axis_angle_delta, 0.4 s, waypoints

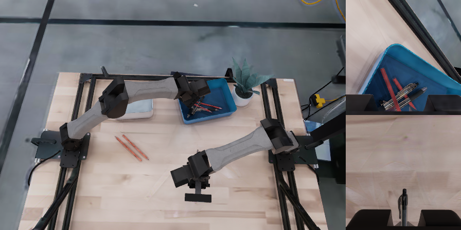R -95 -76 74, 3 -9 -100, 5 99 -9, 8. L 213 -75 60, 50 -12 -86, 61 -66 44, 24. Camera -309 47 1031, 42 -2 -91, 1 -100 3

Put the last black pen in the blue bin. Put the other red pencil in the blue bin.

right position: 12.9 -2.8 4.0; rotation: 0.17 0.03 -0.98 18.8; gripper: 0.0
left position: -1.8 2.9 10.0; rotation: -0.86 -0.26 -0.44 1.9; gripper: 2.4
